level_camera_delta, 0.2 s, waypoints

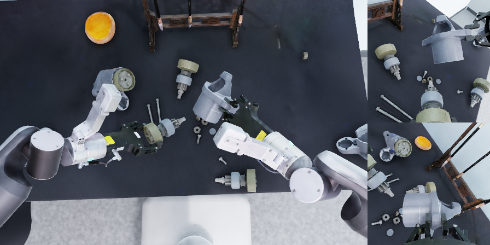R 73 664 147, -53 52 67, 48 -47 74, 18. L -118 737 89, 69 68 23, 59 -36 -72, 62. Camera 868, -4 99 16, 100 4 0

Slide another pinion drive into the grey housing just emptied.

R524491512488508512482 L527490518512513506459
